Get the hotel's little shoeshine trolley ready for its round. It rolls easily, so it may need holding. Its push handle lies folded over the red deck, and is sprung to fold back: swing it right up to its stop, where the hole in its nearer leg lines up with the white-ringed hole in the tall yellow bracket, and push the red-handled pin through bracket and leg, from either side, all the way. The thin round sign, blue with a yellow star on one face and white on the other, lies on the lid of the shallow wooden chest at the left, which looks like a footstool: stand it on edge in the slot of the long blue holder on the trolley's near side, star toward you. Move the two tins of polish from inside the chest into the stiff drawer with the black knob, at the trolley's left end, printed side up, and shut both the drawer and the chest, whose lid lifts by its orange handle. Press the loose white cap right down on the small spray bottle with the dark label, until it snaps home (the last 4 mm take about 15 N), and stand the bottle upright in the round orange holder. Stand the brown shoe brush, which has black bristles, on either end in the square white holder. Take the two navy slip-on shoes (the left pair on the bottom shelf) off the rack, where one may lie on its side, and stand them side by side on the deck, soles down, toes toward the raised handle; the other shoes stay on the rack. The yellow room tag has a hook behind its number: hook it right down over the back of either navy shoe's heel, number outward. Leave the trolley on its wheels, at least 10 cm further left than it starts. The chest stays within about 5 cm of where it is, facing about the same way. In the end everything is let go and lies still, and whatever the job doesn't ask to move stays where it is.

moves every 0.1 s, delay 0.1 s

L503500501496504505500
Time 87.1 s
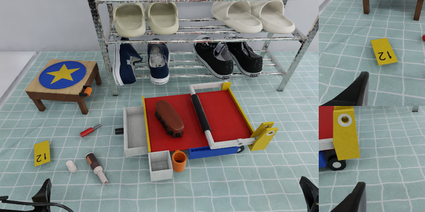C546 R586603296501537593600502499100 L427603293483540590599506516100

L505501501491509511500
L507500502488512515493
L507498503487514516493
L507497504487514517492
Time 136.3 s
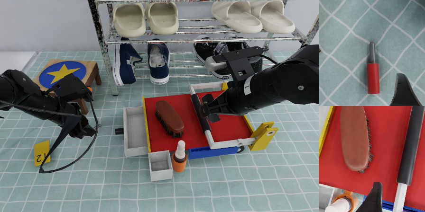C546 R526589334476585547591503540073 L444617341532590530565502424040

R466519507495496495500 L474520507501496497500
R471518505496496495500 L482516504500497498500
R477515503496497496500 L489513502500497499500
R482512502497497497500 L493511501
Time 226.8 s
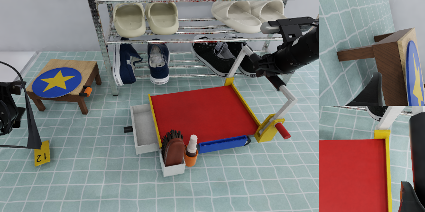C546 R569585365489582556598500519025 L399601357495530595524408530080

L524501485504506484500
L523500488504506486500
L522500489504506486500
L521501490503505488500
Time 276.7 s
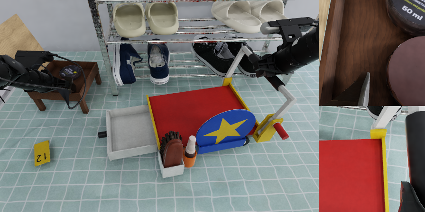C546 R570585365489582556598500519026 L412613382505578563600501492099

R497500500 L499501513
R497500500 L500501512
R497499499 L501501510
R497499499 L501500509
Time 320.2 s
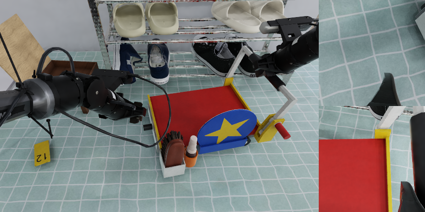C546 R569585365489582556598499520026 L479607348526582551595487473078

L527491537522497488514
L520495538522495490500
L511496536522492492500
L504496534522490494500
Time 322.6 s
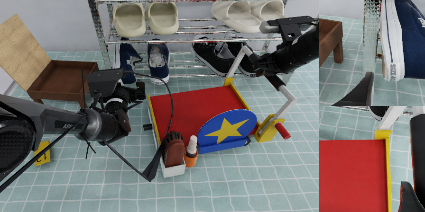C546 R569585365489582556598499520026 L469602374493527596600497508091

L503503499
L502503499
L502503499
L502502500
L502502500
L502502500
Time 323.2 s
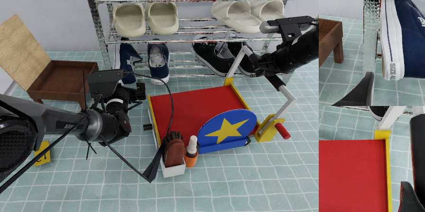C546 R569585365489582556598499520026 L469603374493527596600497508091

L502501500
L502501500
L502501500
L502501500
L502501500
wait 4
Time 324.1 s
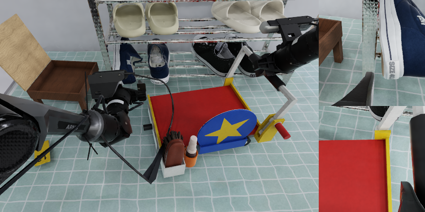C546 R569585365489582556598499520026 L470603374493527596600498508091

hold
L500504511
L499507523500501499500
L498507532
L497507535500501498500
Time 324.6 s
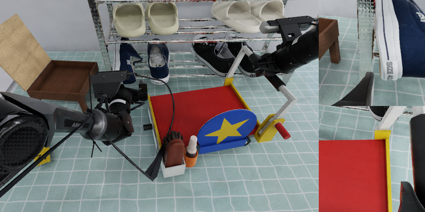C546 R569585365489582556598499520026 L470605379494527596600499507091

L497506532
L498506528
L499504522
L499502517
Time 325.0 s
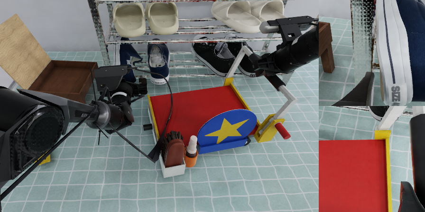C546 R569585365489582556598499520026 L470608389494527596600497507092

L499500511
L498499508
L498498505
L498498504
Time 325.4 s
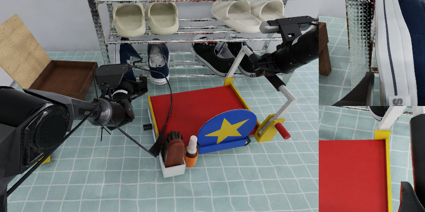C546 R569585365489582556598499520026 L470609390494527596600497507092

L499497504500501499460
L499497503500501499460
L499497503499500499460
L499497503499500498460
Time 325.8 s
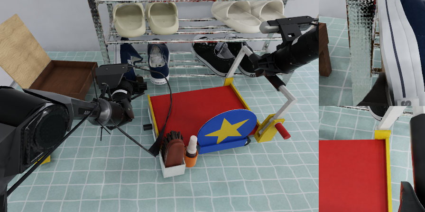C546 R569585365489582556598499520026 L469609390495527596600497506071

L499498503499500499460
L499497503500500498460
L502494503500501492490
L505490503500501486490
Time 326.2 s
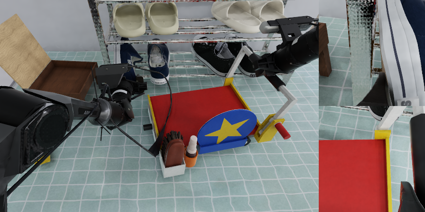C546 R569585365489582556598499520026 L469609390495527596600496507071

L507488503499502479490
L508488503499503476490
L508488503499504474490
L508488502500504474490
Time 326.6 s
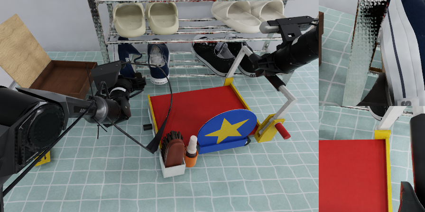C546 R569585365489582556598499520026 L470607391501528596596473507071

L507488501500503474490
L507488500500503475490
L506489500500503475490
L504490500500503475490
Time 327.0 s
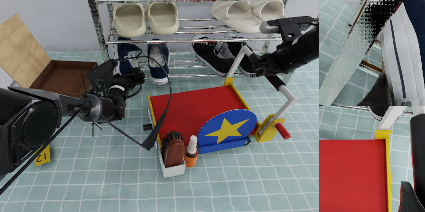C546 R569585365489582556598499520026 L472606392510526596585447505071

L503491500501502475490
L502491500501502475490
L501492500501501475490
L500493500502501475490
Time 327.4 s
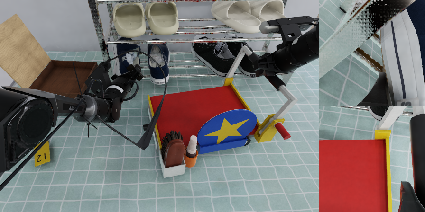C546 R569585365489582556598499520026 L473606391518523596567426505070

L499495501502501475490
L499496501502501475490
L499497501502501475490
L499499501502501475490
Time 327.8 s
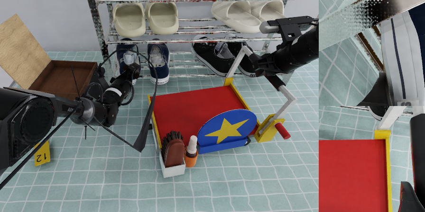C546 R569585365489582556598499520026 L474606391524516596543410504070

L498501501502501475490
L498502501502501476490
L498502500501500481490
L498502500501500486490
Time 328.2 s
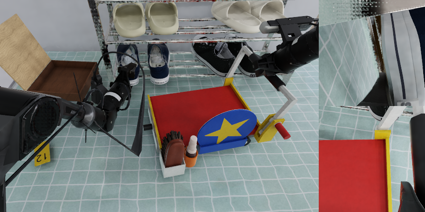C546 R569585365489582556598499520026 L474607392526507596518402502070

L498501500500500492490
L499501500499500495490
L499502500499500497490
L499502500
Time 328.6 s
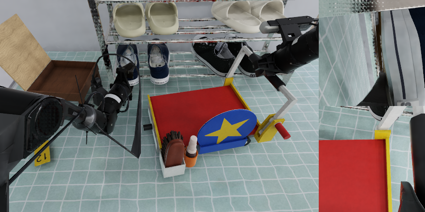C546 R569585365489582556598499520026 L474606392526504596514401500070

L499502500499500497531
L499502500499500497531
L498502500499500498523
L498500500499500500505
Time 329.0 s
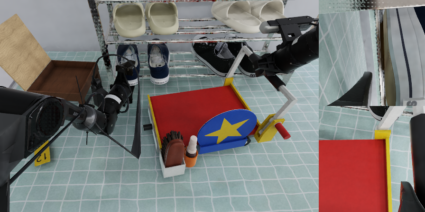C546 R569585365489582556598499520026 L474607392526504596511401501099

hold
hold
hold
hold
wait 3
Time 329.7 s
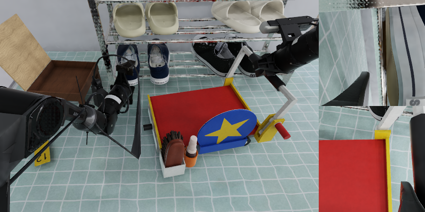C546 R569585365489582556598499520026 L474608391527505596511401502099

L499498500
hold
hold
hold
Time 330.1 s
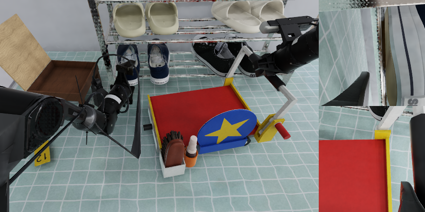C546 R569585365489582556598499520026 L474607391527505596511401502099

hold
L497498487
L493496473
L497486463499503502500
L503476459499506503500
L515464458497510507493
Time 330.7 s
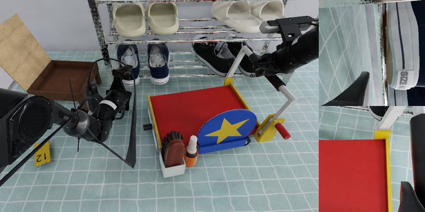C546 R569585365489582556598499520026 L472604380529508595513401505099

L522460458495513510493
L525464458493514515494
L525471458492514518500
L525488473492512520500
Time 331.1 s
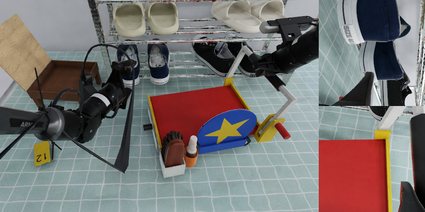C546 R569585365489582556598499520026 L479589367541518590527404507091

L526502488493511521500
L528511503494510522500
L529511511496510522500
L527513515497509523500
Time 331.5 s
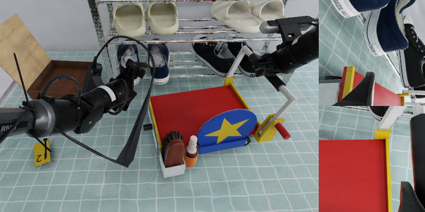C546 R569585365489582556598499520026 L487591365544537582552415510091

L525516516497509524500
L522516516497508524500
L520514516498507524500
L517512516499506524500
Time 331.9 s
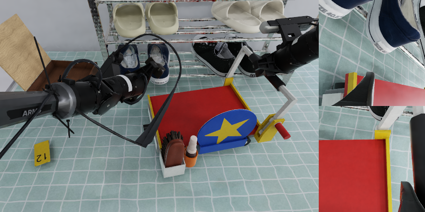C546 R569585365489582556598499520026 L494595371540551577573432507091

L516511516499505524500
L513509516500504524500
L511507515501504525500
L508504515501503525500
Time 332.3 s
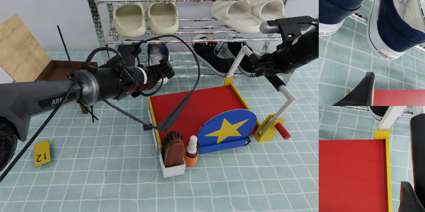C546 R569585365489582556598499520026 L497597375530559575587450505091

L507502515502502525500
L505499515502500525500
L503497514502499525500
L501493512503498524500
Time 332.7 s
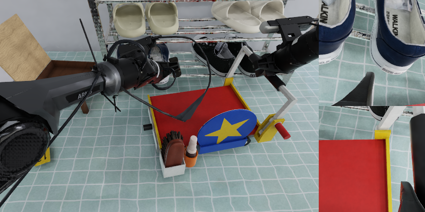C546 R569585365489582556598499520026 L498596380514564576597476503091

L500491511503497523500
L500492508503497519500
L500495506502497515500
L501498503501498509500
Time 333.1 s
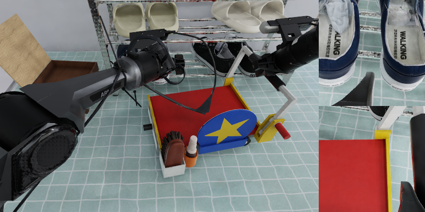C546 R569585365489582556598499520026 L497593383497562578600497506091

L502501502500500504500
L503501501
L504502501
L504502501
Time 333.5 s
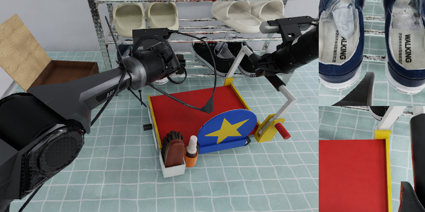C546 R569585365489582556598499520026 L497592383495562578600500506091

L504501501
L504502501
L504502501
L504502501
L504502501
L504502501
L503501501
L503501500
L502500500
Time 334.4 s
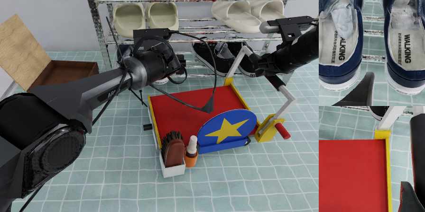C546 R569585365489582556598499520026 L497593384495562578600501506091

L502500499
L502500499
L502501499
L502500499
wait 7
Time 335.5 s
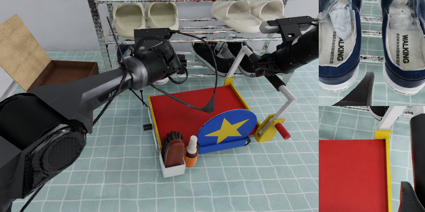C546 R569585365489582556598499520026 L498592383495562578600501506091

hold
L500509511500501500500
L500518521500502501500
L499522527500504501500
L497521527501504500500
L497515523501503499500
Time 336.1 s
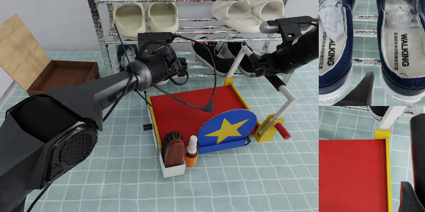C546 R569585365489582556598499520026 L499600389497563578600503502091

L499510519501502498500
L500507517
L499505515501502499500
L499504512
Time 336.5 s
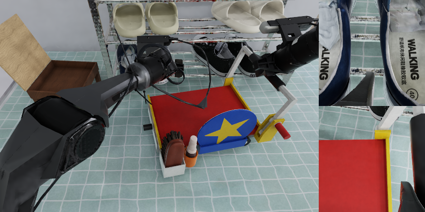C546 R569585365489582556598499520026 L498604395498563577600502501091

L499502510
L499502510
L498502510
L498503510
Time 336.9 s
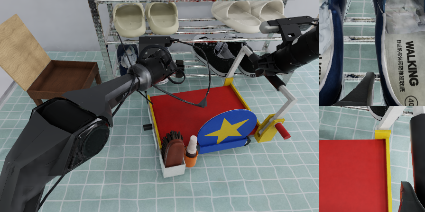C546 R569585365489582556598499520026 L499605397499563577600502500091

L498501508
L498500507
L498499506
L498498505
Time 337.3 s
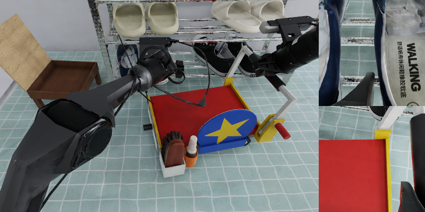C546 R569585365489582556598499520026 L499606398499563577600502500091

L497498504
L497498504502500499460
L497498503502500499460
L497498503501500499460
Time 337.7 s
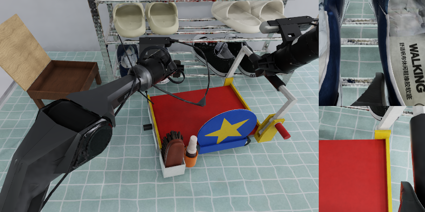C546 R569585365489582556598499520026 L499607398499563578600502500070

L497498503501500499460
L497498503501500499460
L497498503501500499460
L498498503
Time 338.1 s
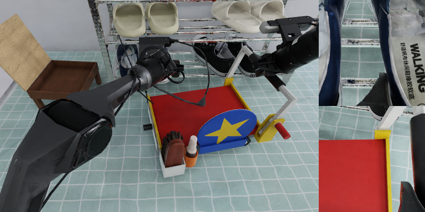C546 R569585365489582556598499520026 L499607398499563578600502500071

L498498503
L498498503
L497498503
L497498503
L499498502
L498498502
L498498502
L498498502
L498498502
L498498502
L499498502
L499498502
L498498502
L498498502
L499489499502501499490
L500480496503501499490
L500475490503503498490
L500469486503505497490
L501467480502511495490
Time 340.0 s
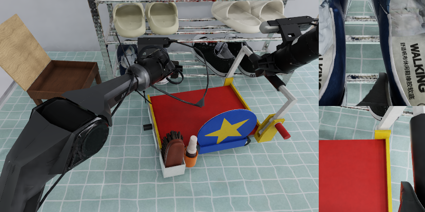C546 R569585365489582556598499520026 L497606395499565576600502499071

L503466475501516494490
L505465472501520493490
L504466471502522493490
L504467471503522494490
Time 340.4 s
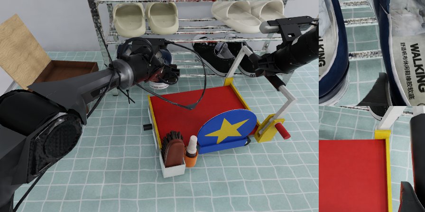C546 R569585365489582556598499520026 L497603384516570570598497481070

L504468472504522495490
L504469473505521497490
L503471474506520498490
L501472475506519499490
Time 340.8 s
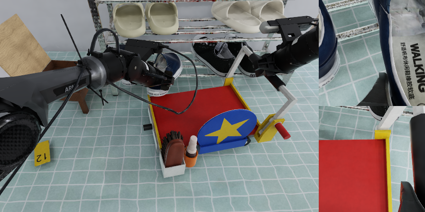C546 R569585365489582556598499520026 L497601372533573560590493458070

L500471475507519499490
L499471475507519499490
L497473475506518499490
L497475474505518500490
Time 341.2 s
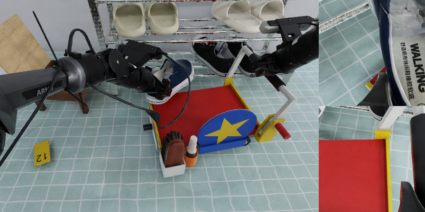C546 R569585365489582556598499520026 L497597361547573549576494436070

L497477473505518500490
L501481473505518499490
L504483474505519499490
L512488476506520497490
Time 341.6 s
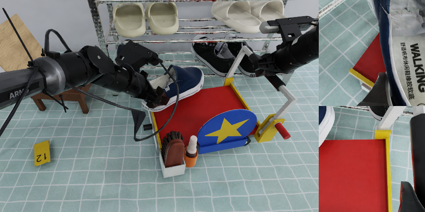C546 R569585365489582556598499520026 L497596353555573540563495422070

L519492478506521495490
L523494479506522493490
L525496481506522493490
L518496487504515494490
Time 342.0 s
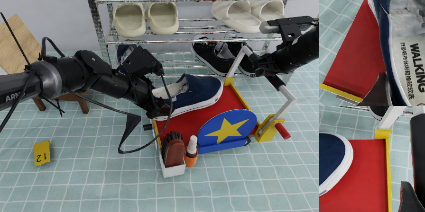C546 R569585365489582556598499520026 L503596345567569528541498409070

L516498488503513495490
L515498488502512495490
L516497488502512495490
L514495488501510495490
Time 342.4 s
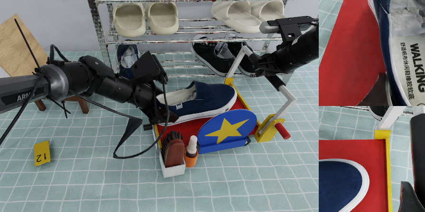C546 R569585365489582556598499520026 L506599343571567521528500404070

L513494490501508495490
L512494492501507495490
L513495492501507495490
L513495491501507495490
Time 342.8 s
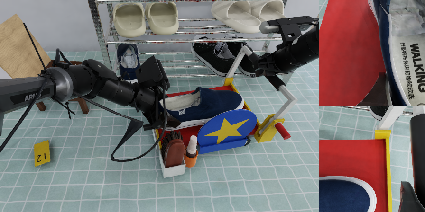C546 R569585365489582556598499520026 L508601341573566516521501402070

L512493492501506495490
L510492493500504496490
L508493494499503496490
L507493495499502496490
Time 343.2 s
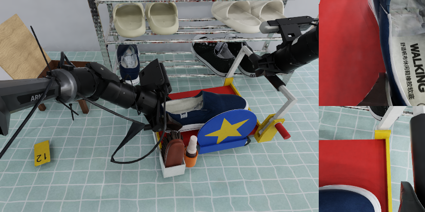C546 R569585365489582556598499520026 L509602340574565514517501402070

L507492495499502496490
L507490495500501496490
L507490495499501496490
L507490495499501496490
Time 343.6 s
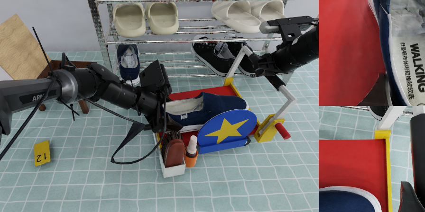C546 R569585365489582556598499520026 L510603340575565514517501401070

L506490496499501496490
L506489496499501496490
L506490496499501496490
L506490496499501496490
L506490496499501496490
L506489496499501496490
L506490496499501496490
L505491496500501497490
L505491497
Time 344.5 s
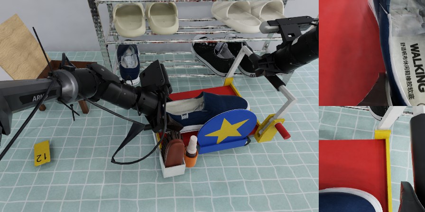C546 R569585365489582556598499520026 L510602340575565513517501401070

L505491497
L505492497
L504491497
L504491497
L504491497
L504492497
L504491497
L504492497
L503493498
L503493498
L503492498
L503492498
L503492498
L503492498
L503492498
L503493498
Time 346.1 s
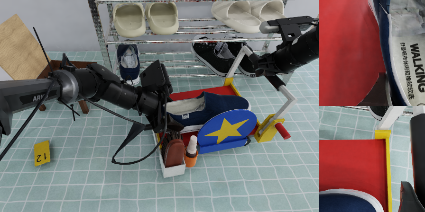C546 R569585365489582556598499520026 L511602339576564512516500401070

L502494499
L501496500
L501497500
L501498500
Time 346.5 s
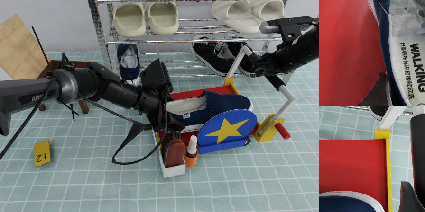C546 R569585365489582556598499520026 L511601339576563512516500401070

L501498500
L501498501
L500498501
L500498501
L500498501
L500498501
L500503500500502499490
L501508499499503498490
L500507499499503498490
L499511500
L498513500498502500490
